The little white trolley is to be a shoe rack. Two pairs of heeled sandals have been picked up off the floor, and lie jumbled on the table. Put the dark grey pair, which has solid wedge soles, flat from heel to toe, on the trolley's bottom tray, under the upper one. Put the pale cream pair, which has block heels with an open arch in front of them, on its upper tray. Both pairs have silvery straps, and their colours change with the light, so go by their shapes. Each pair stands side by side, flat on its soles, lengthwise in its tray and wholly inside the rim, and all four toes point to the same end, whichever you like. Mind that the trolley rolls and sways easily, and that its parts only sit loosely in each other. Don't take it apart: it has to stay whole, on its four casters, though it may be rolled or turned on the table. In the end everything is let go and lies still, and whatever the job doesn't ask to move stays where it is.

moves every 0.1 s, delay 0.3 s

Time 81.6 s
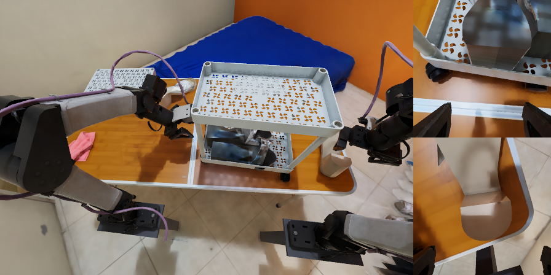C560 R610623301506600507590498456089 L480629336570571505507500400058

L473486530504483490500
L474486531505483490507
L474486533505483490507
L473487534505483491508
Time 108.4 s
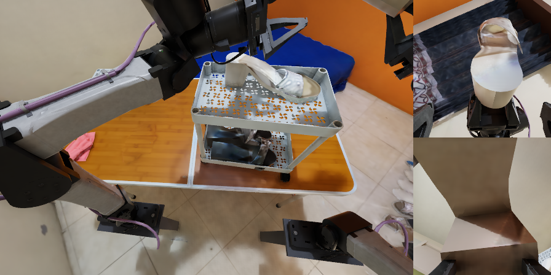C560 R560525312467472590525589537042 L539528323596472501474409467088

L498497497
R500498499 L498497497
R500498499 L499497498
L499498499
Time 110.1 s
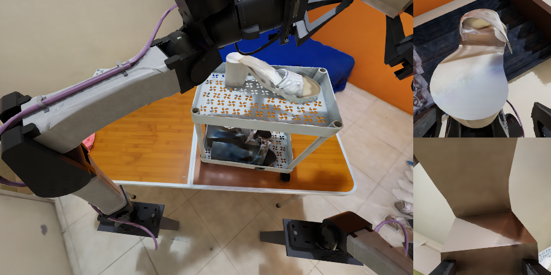C560 R560525312467473590526590537042 L550519317595469497470411467073

L518508510499497503500
L518508510499497503500
L517509509499497503500
L514510509499498503500
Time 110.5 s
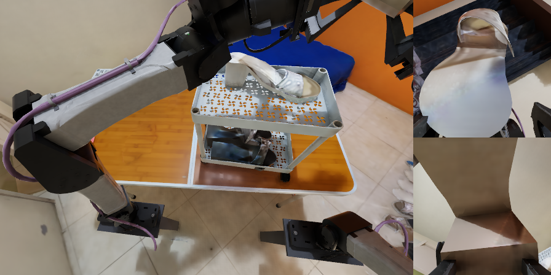C560 R560525312467473590526589537042 L553518317595469498470411467073

L511510509499498503500
L510510509499498503500
L510511509499498503500
L510511509499498502500
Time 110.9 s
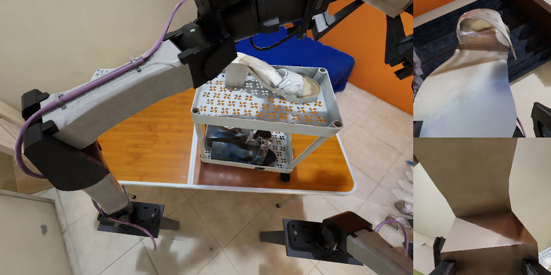C560 R560525312467473590526589537042 L555518317595469498470411467073

L508511508499498502500
L505508506
L502502502
hold
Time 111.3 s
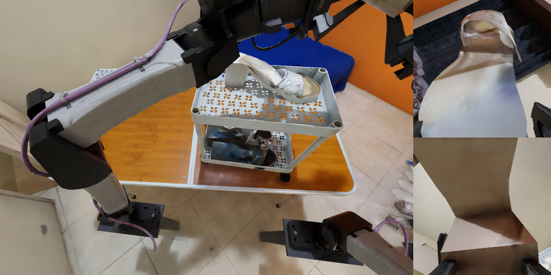C560 R560525312467473590526589537042 L557520319596471499472410467073

L499498500
L499498499
hold
L499498499
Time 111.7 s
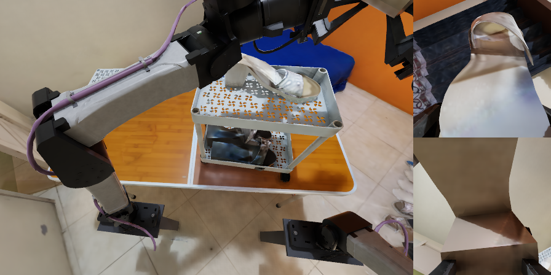C560 R560525312467472590525589537042 L557521320596471500473410467073

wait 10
L500499499500500500460
L500499500500500500460
L500499500500500500460
L500501500499500501460
L500501500499500501460
L500501500499500501460
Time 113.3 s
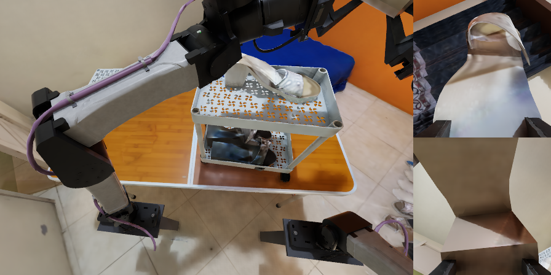C560 R560525312467473590526589537042 L557520319596471500473410466041

R500500500500500501540
R500500500500500501540
R500501500500500500540
R499509503496500499511 L499495499
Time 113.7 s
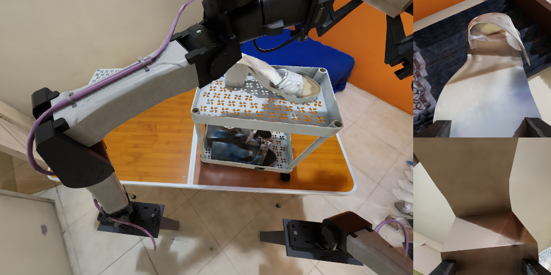C560 R560525312467472590525589537046 L557521319596471500473410467041

R499510503496500499506 L498494499502500497490
R499510503496500499500 L498493499502500496490
R499510504496500499500 L498493499502500496490
R499510504496500499500 L498493499502500497490
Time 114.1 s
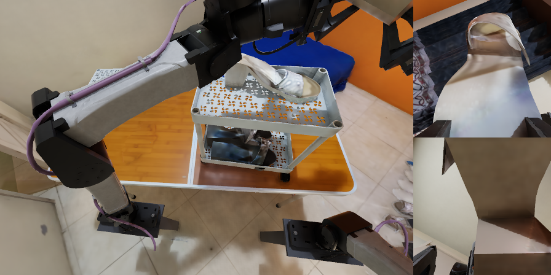C560 R560522311467468589524588541088 L558523320597474501476408469041

R499509503496500499500 L498495499
R503511492497500499500 L499497500
R507512481 L499498500
R512515472
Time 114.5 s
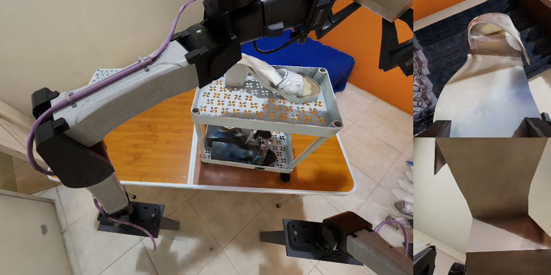C560 R560523311467469589525588539088 L557521320596472500474409468041

R515515467498499500500
R515519478496497498500
R511524491493494496500
R506535503488490494500
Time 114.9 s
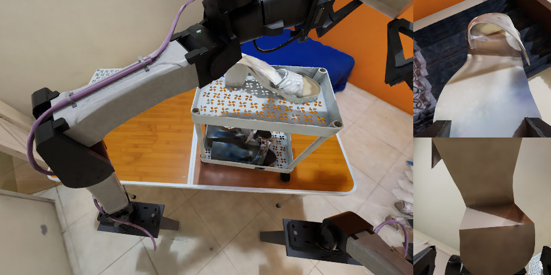C560 R564525302468469589526588540088 L557521319596471500473409467041

R500539503486485493500
R492542498485481492500 L494503502505501503490
R487546495484479491500 L489506505510501506490
R477548496481478489500 L481510506516502510490
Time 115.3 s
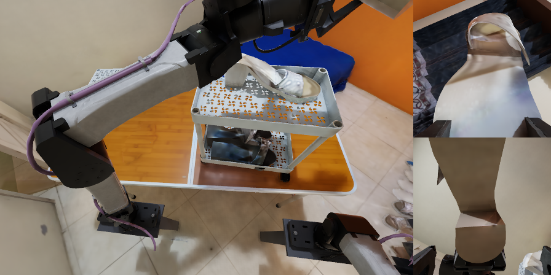C560 R573531300472476593533589533088 L557521319596471500473409467041

R472549498480480487500 L474511509520502512490
R468542499478484486493 L468510507523503513490
R468536498478489484493 L463505501526505512490
R473529496478496482491 L459501495528506511490
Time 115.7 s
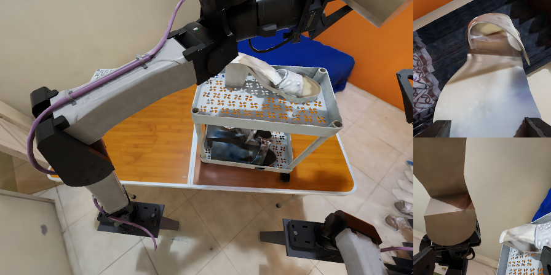C560 R570543300456495590537590524088 L555526322598479496479411458041

R480528496477502481495 L456498491529507510490
R488527494478507480493 L455500489530507510490
R494526493479510480495 L455505489529508510490
R500527489481513479493 L456512489529507510490
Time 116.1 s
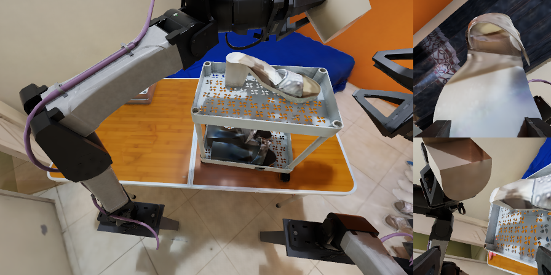C560 R555548296439518577545588516078 L547532328599494490490420441041

R504526486482515479495 L456517489528507510490
R507531485485516478493 L457520487528507510490
R510536487487517477495 L457521484528507510490
R511543493491518478500 L459521479528508510490
